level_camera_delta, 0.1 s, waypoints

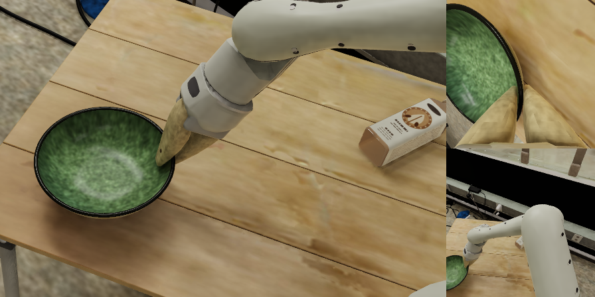R 1 794 616, -49 86 -15, 82 51 24, 9. Camera 853, 9 78 63, 99 -11 0

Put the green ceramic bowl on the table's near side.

R500497502500500500491
